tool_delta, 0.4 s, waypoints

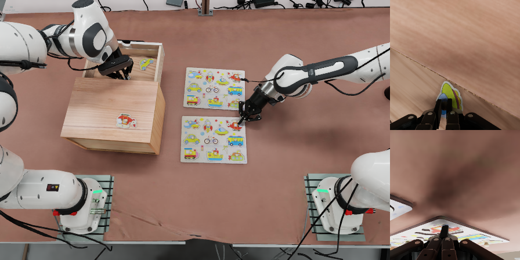R 190 1024 376, -54 64 -54, 71 -1 -71, 0. L -327 902 538, 10 98 -20, -91 0 -42, 12. Camera 1041, -2 95 31, 100 2 0

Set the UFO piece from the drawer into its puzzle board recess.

R514491514501500500500 L492491458500500500488
